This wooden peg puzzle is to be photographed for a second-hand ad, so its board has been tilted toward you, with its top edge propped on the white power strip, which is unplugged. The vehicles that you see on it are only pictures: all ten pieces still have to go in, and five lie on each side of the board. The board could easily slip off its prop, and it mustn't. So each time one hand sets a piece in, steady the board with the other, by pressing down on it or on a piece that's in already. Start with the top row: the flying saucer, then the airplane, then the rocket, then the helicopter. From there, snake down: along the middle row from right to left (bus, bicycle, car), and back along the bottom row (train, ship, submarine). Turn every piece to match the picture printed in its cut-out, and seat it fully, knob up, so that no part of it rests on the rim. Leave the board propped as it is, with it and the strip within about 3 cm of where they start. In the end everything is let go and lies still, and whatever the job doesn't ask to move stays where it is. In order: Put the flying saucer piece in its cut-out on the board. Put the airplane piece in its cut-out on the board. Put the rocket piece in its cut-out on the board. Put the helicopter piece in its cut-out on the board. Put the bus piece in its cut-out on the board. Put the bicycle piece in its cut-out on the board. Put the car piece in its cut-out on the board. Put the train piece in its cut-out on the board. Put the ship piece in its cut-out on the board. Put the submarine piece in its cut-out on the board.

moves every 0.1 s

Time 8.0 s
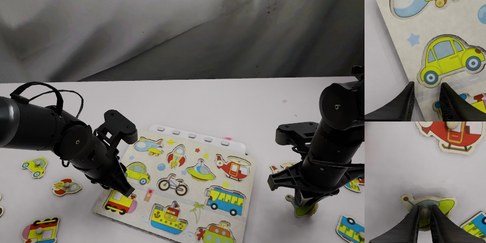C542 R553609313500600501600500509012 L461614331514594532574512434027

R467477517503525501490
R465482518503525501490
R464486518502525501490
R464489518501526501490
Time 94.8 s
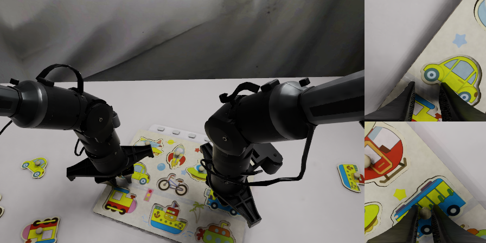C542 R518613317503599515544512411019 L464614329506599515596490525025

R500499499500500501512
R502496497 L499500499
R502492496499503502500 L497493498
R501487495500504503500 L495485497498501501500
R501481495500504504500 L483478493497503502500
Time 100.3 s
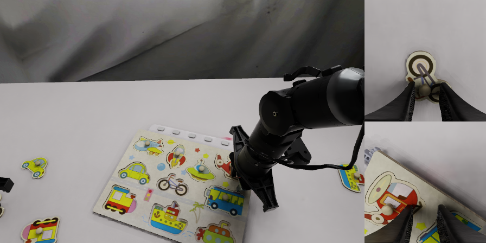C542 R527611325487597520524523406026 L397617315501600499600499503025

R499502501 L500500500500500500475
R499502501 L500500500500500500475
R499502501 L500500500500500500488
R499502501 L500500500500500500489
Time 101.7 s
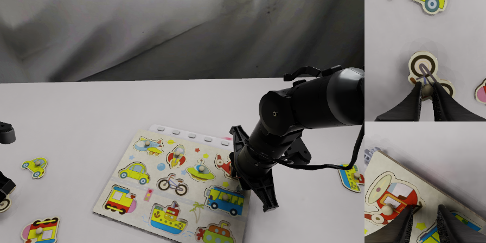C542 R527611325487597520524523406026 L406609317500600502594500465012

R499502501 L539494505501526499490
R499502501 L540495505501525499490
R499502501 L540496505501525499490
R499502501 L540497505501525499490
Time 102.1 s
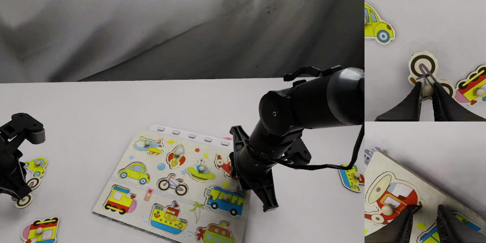C542 R527611325487597520524523406026 L418608319501600503579502439012

R499502501 L540497505501525499490
R499502501 L540498505501525499490
R499502501 L540499504501525499490
R499502501 L540500503500525500490
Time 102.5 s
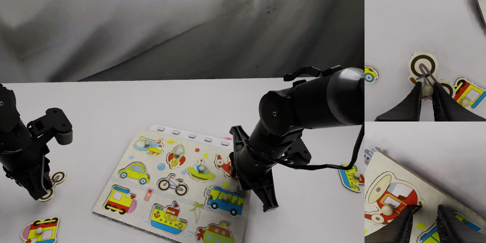C542 R527611325487597520524523406026 L430606322502600507558504419012

R499502501 L539502502499525500490
R499502501 L539502502499525500490
R499502501 L539502502500526501490
R499502501 L539502503500526501490
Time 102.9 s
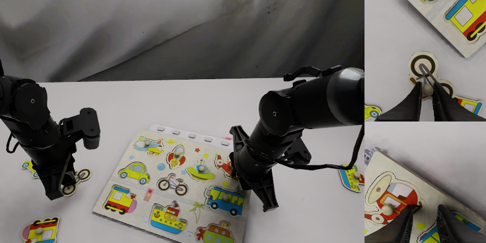C542 R527611325487597520524523406026 L442605324503600508533506406012

R499502501 L539503503500526501490
R499502501 L537503503500526502490
R499502501 L537503502500526502490
R499502501 L537502502500526502490
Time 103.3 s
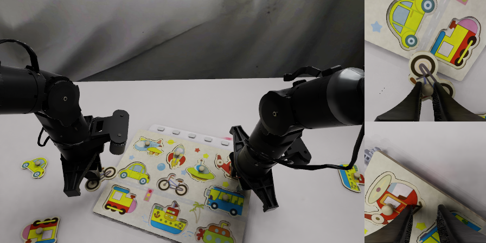C542 R527611325487597520524523406026 L455604326505599509504509400012

R499502501 L537502502500526503490
R499502501 L537502502500526503490
R499502501 L536503502500526503490
R499502501 L536503502501526503490
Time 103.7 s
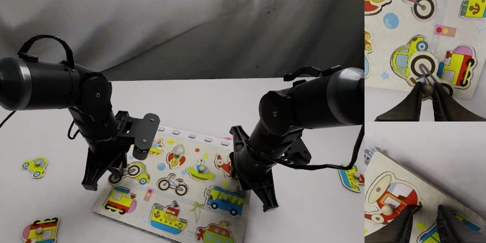C542 R527611325487597520524523406026 L467603328506599510476511404012

R499502501 L536504502501527504490
R499502501 L536504502501527504490
R499502501 L536505502501527504490
R499502501 L534506501501525504490
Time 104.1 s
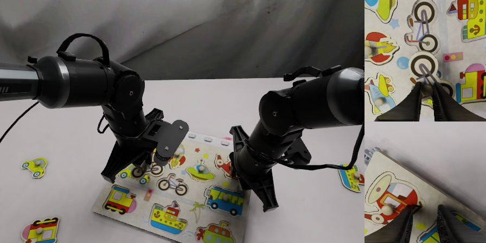C542 R527611325487597520524523406026 L479602330506599511449513415012

R499502501 L524506499500518503490
R499502501 L520508498500517503490
R499502501 L518509498500516503490
R499502501 L518509498500516503490
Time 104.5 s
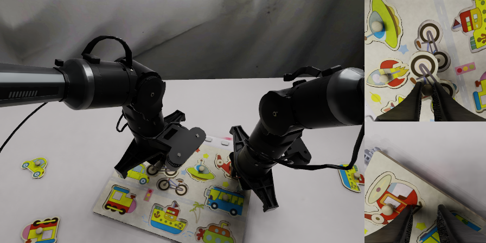C542 R527611325487597520524523406026 L486603330507599512433513427012

R499502501 L512508497499511503490
R499502501 L509510496499511503490
R499502501 L507511495500511503490
R499502501 L507512495500511503490
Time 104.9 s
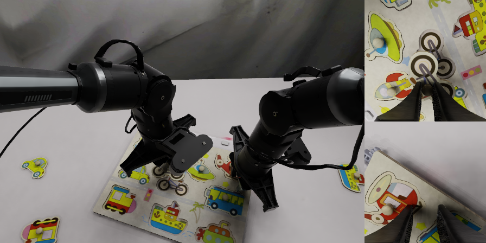C542 R527611325487597520524523406026 L489604330506599512425512435012

R499502501 L506510496500509502490
R499502501 L505511495499505501490
R499502501 L505512495
R499502501 L505514494
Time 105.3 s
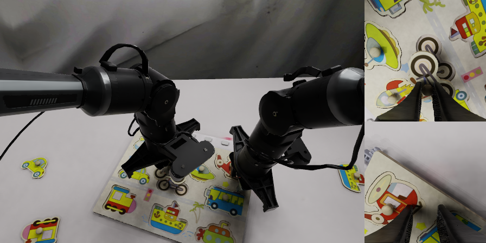C542 R527611325487597520524523406026 L490605329506599512421512439012

R499502501 L504514495
R499502501 L503512495
R499502501 L501511496
R499502501 L501510496
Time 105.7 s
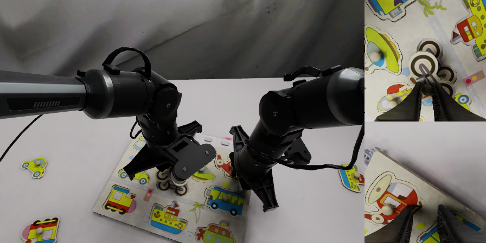C542 R527611325487597520524523406026 L491606329506599512421512440012

R499502501 L501509496
R499502501 L501509496
R499502501 L500508497
R499502501 L500505498
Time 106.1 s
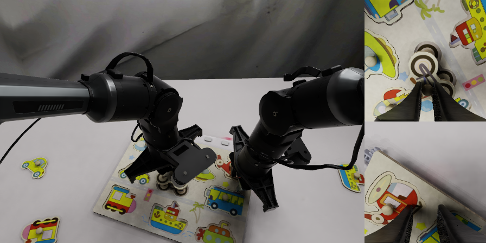C542 R527611325487597520524523406026 L491608328505599511420511440012

R499502501 L500502499
R499502501
R499502501
R499502501
R499502501 L501503498500501500490
R499502501 L502505497500502501490
R499502501 L502505497
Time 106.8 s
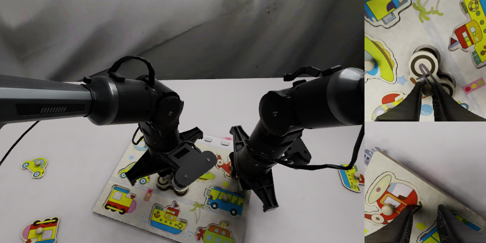C542 R527611325487597520524523406026 L491609327505599511420510441012

R499502501 L501505498
R499502501 L500504499
R499502501 L500502500
R499502501
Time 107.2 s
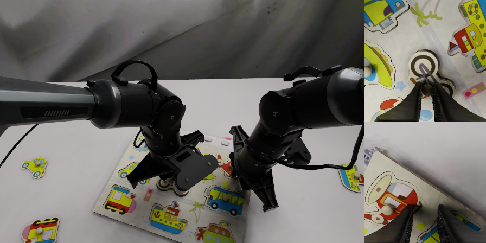C542 R527611325487597520524523406026 L492610327505599510420510441012

R499502501 L500501500
R499502501
R499502501 L499501500
R499502501 L499501500
R499502501
R499502501 L500501501
R499502501 L500501500
R499502501
R499502501 L500501500
R499502501 L500502500
R499502501 L500504500
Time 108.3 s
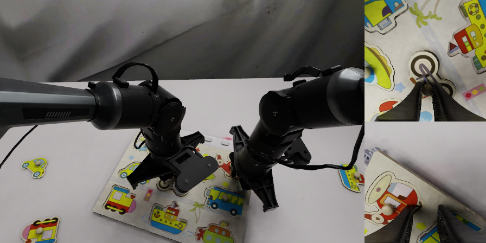C542 R527611325487597520524523406026 L492611327505599511419510442012

R499502501 L500505500
R499502501 L500504499
R499502501 L500503500
R499502501
R499502501
R499502501
R499502501
R499502501
R499502501
R499502501 L500501499500500500515
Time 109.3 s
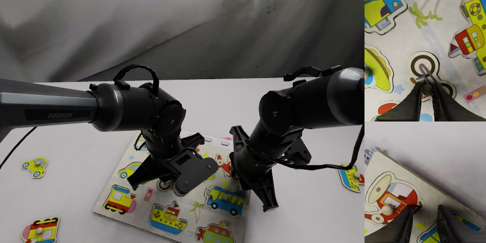C542 R527611325487597520524523406026 L492612327505599511420510442012

R499502501 L500501499500500500515
R499502501 L498493499499498500513
R499502501 L496484498499496500500
R499502501 L485476500498491499500
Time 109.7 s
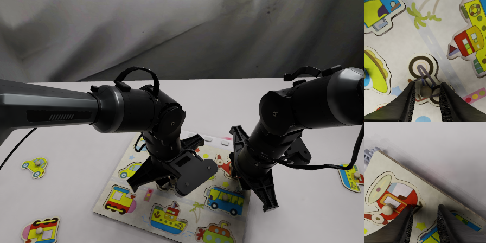C542 R527611325487597520524523406026 L491612326504599510420510440026

R499502501 L473468503498486499500
R499502501 L463471506498485499500
R499502501 L456479508497485499500
R499502501 L455487507496487499500
